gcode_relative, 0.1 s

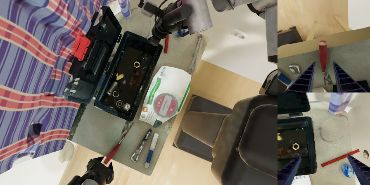R 462 -300 193, 43 -4 -90, -8 -100 0, 102. L 443 307 57, -3 -17 -98, 97 -25 2, 41. Camera 398 19 984, 3 -6 -100, -93 -38 0

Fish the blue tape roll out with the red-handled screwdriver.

T1 G91 G1 X0.0 Y0.0 Z0.0 A0.0 B0.0 C0.0 S103.3
T2 G91 G1 X-0.4 Y0.0 Z-2.7 A-0.2 B0.4 C0.3 S39.8
